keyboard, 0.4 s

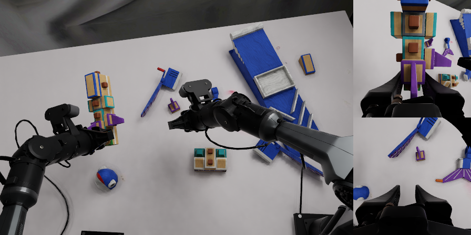R -42 705 313, -48 82 30, 86 38 35, 28. L -260 658 261, 33 79 51, 92 -38 0, 31. Camera 843, -9 91 41, 99 10 0

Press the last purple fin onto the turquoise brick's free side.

R> a17 f27 w35 i4 q1 l7 L> f1 w1 x31
